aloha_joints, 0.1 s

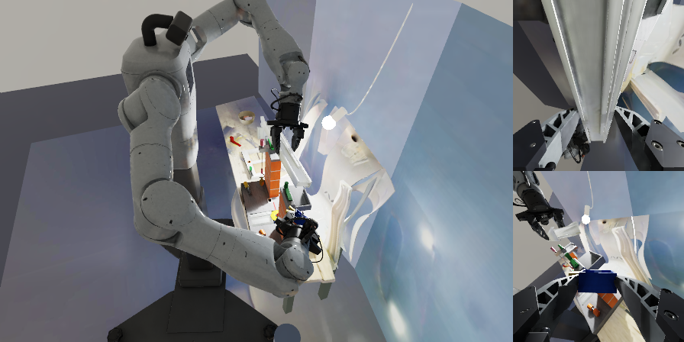R joints -53 -19 27 -67 72 3 72, 400 -297 285, 25 89 -37, 79 -41 -46, 58. L joints -25 -61 39 -102 76 -33 21, 365 -55 357, -8 -56 -82, 92 27 -27, 48. Camera 272 -894 1058, -1 73 -69, 100 1 0
[-0.437, -1.072, 0.675, -1.780, 1.319, -0.567, 0.366, 0.61, -0.920, -0.332, 0.464, -1.173, 1.250, 0.054, 1.258, 0.74]

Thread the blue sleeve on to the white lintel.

[-0.400, -0.955, 0.642, -1.889, 1.113, -0.515, 0.300, 0.06, -0.972, -0.300, 0.502, -1.188, 1.500, 0.143, 1.259, 0.21]
